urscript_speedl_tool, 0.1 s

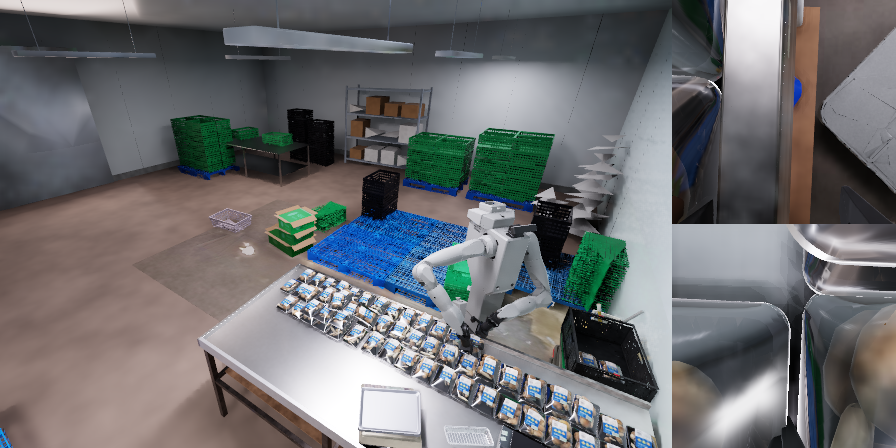R 874 1706 1463, 34 93 -15, -52 5 -85, 0. L 985 1706 1634, -41 90 15, 51 10 85, 53. Base. Camera 1727, 0 45 89, 100 0 0

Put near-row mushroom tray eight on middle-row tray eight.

speedl(in_tool([0.038, 0.033, -0.097, 0.38, -0.06, 0.02]), a=5) # right
rq_move(255) # right
speedl(in_tool([0.024, -0.001, -0.016, 0.11, 0.00, -0.01]), a=5) # left
rq_move(101) # left
set_base([0.000, 0.000, 0.00])
